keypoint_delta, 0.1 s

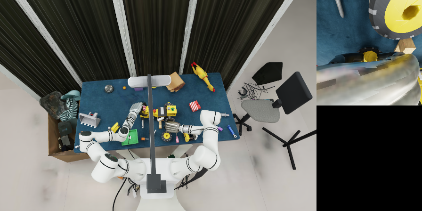R 86 1316 512, -5 86 51, -99 0 -10, 23, tips -5 92 119, -20 114 148, -18 82 83, -33 77 73, -53 77 67. L -92 1258 589, 69 73 7, -9 -1 100, 45, tips -4 88 141, 13 129 162, 19 77 104, 39 77 99, 54 76 80. Camera 1356, 0 89 45, 100 0 0

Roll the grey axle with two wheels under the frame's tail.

R500500500477500498523500502i500499500 L501498500499501511501501488t500498502i500499500r500500500
